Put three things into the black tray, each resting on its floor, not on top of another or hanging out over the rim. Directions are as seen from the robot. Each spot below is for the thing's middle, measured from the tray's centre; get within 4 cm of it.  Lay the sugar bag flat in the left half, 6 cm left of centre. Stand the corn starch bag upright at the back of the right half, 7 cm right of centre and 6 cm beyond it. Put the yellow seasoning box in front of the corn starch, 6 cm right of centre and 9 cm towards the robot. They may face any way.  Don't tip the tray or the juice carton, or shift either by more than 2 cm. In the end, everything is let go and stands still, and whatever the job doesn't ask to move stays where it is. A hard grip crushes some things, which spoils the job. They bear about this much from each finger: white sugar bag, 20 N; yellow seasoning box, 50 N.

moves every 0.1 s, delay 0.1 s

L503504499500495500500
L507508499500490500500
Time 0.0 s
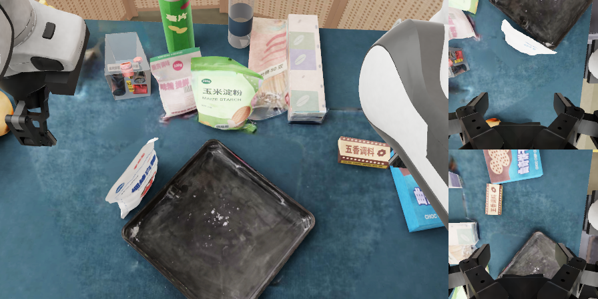C566 R564638324499600498496498400085e560551206 L439635330499600499494499400085e435552212

L512514498500482500495
L517520497500476500495
L521525496501473499492
L521528496501472499500
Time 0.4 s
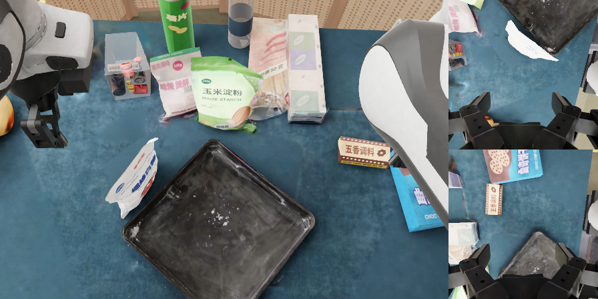C566 R564638324499600498496498400085e560551206 L443638330498600499513500401080e436552212

L519528496501471499493
L518528496500470499500
L518527496500470499493
L518527497500470498500
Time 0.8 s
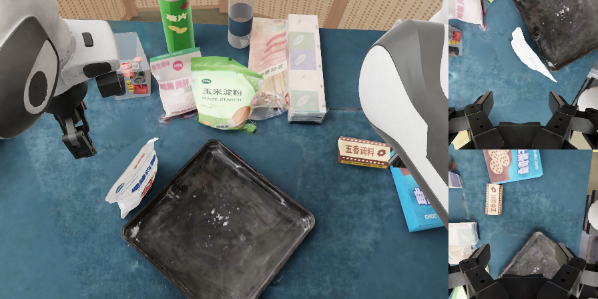C566 R564638324499600498496498400085e560551206 L449645328498600500540500408072e439552212

L518527498500471498494
L518528498500471498500
L513522500500479499500
L512521500500480499500
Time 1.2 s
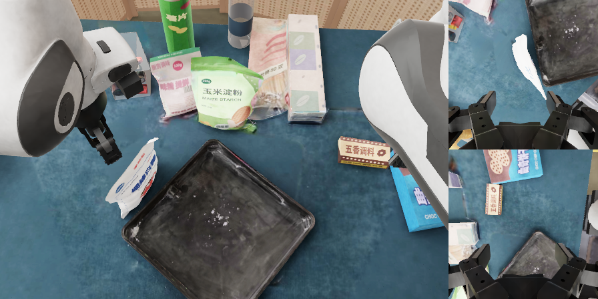C566 R564638324499600498496498400085e560551206 L454650326499600500562501422066e441552212

L511520500500481499500
L511520500500481498500
L509517500499486499500
L508516501499488499495
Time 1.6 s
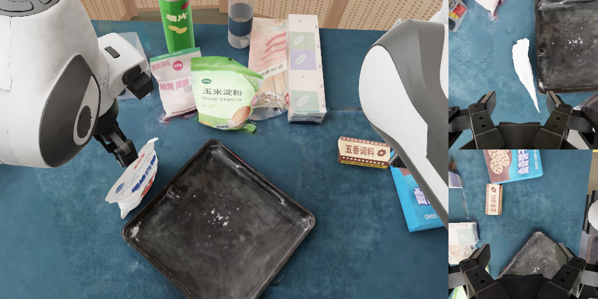C566 R564638324499600498496498400085e560551206 L456654325499600501573501432066e443552213

L508515501499488499495
L508515501500487498495
L508515501500488498500
L507515501500489498500
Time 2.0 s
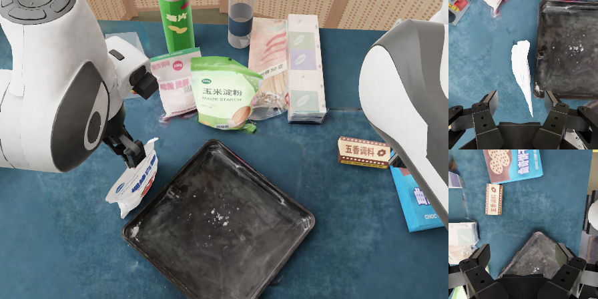C566 R564638324499600498496498400085e560551206 L458656325499600501580501440061e444551213

L507515500499489499500
L506513501499491499500
L505511501499494499500
L503510502499496498500
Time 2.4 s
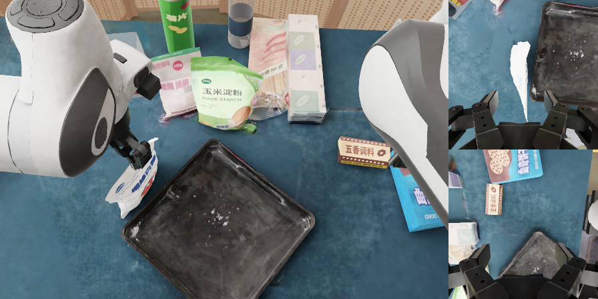C566 R564638324499600498496498400085e560551206 L459657325499600501583501445061e445551214

L503509502499497498500
L502508502500497498500
L503508502500497498500
L502508501
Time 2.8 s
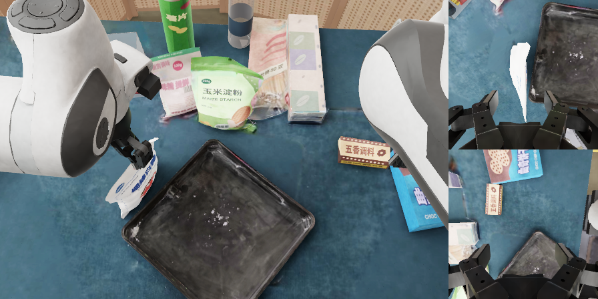C566 R564638324499600498496498400085e560551206 L460658325500600501584500446061e445551214

L501506501
L501503500
hold
hold
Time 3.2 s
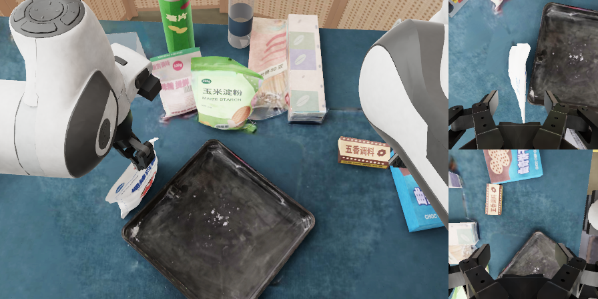C566 R564638324499600498496498400085e560551206 L460660325501600500585500447061e446550216

L500498500
L500498500
L500498500
L500498500
L500498500
L500498500
L500498500
L500498500
L500498500
L500498500
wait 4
L500510499
L500521499
L500535499500500501491
L501547498499500500491
L502550498498500500484
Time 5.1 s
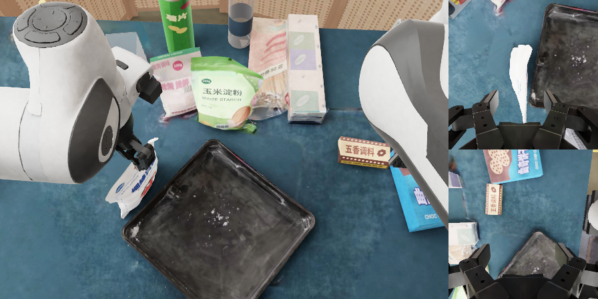C566 R564638324499600498496498400085e560551206 L459664326500600503585502447052e446550218

L502547499497500499493
L503538500496500499491
L503529501497499499500
L503520501497499499485
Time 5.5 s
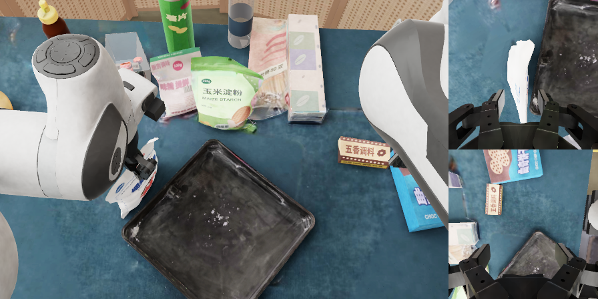C566 R564638324499600498496498400085e560551206 L459674325500600502585501447042e446547225

L502514501498499499488
L502510501498500500489
L502508501
L502508501
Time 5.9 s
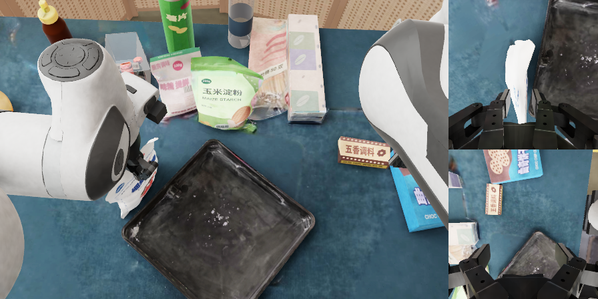C566 R564638324499600498496498400085e560551206 L460676325500600501585501447030e446546229

L501508501
L501507501
L501506501
L501504502
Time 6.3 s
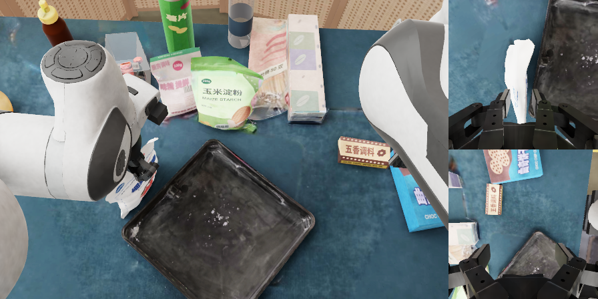C566 R564638324499600498496498400085e560551206 L460677325500600500585500447030e446546230

L501501502
L501499502500500500486
L500498501501500500486
L500498500501500500487
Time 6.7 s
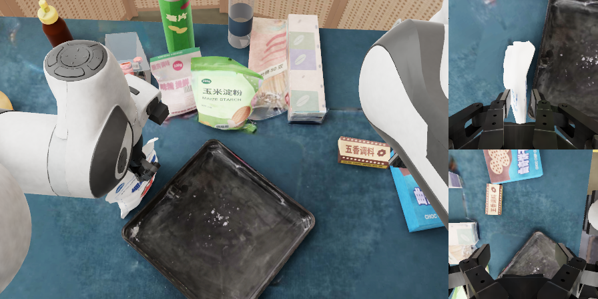C566 R564638324499600498496498400085e560551206 L460678325500600499585500447023e446545232

L499498499
L499498499
L499498499
L499498499
L499498499
L499498499
L499498499
L499498499
L499497499
L499495499
L499484499
L499473499
L499459498
L500448499
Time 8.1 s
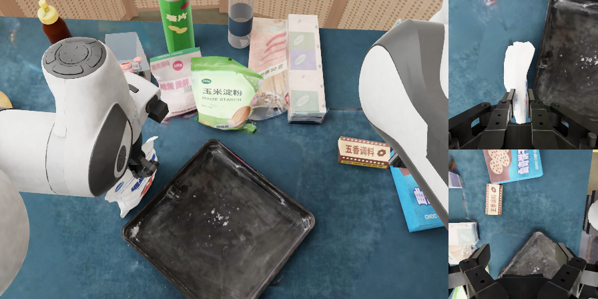C566 R564638324499600498496498400085e560551206 L460675325500600499585500448016e446547228

L500443500
L501444499
L500459498
L499475498
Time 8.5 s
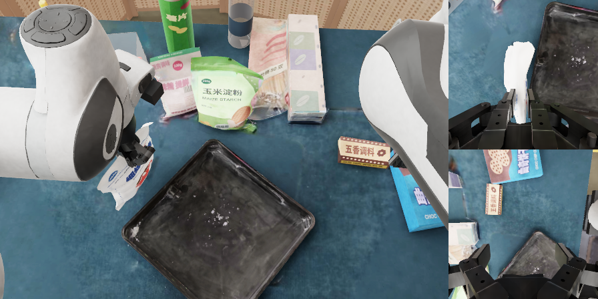C566 R564638324499600498496498400085e560551206 L460661326501600501586500449016e447550218

L498487498
L498494498
L499496498498502501500
L499496498498502501500
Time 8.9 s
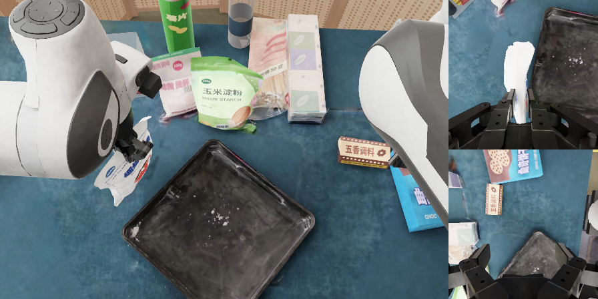C566 R564638324499600498496498400085e560551206 L460659326501600501586500449016e446551215

L499495499
L499495500
L499496501
L499498501
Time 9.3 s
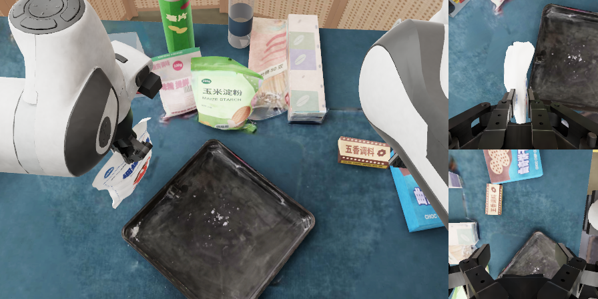C566 R564638324499600498496498400085e560551206 L460658325500600500585500448016e446551215

hold
hold
hold
L504501497498505500500
L508501494496510499500
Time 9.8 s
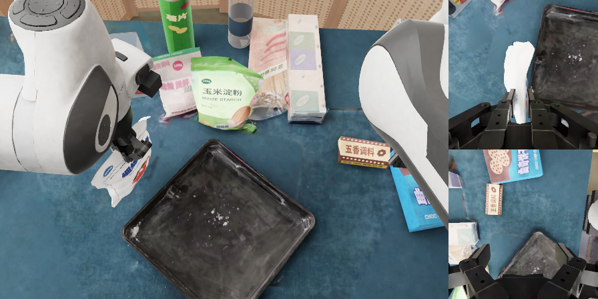C566 R564638324499600498496498400085e560551206 L460657325500600500585500447016e445551215

L515501490494518499500
L519501488492523498500
L522502488491525498500
L522503488490526498500
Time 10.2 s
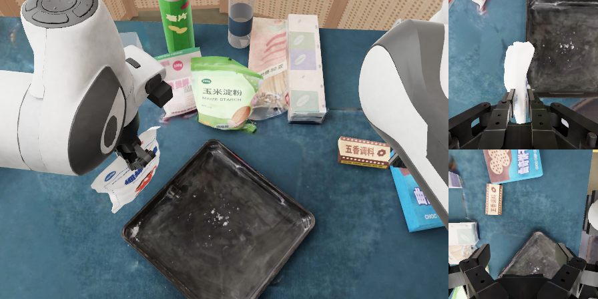C566 R564638324499600498496498400085e560551206 L464657321499600494573496432016e444551215

L523504489490527498500
L523505490489527498500
L524506490489527497500
L524506490488527497500
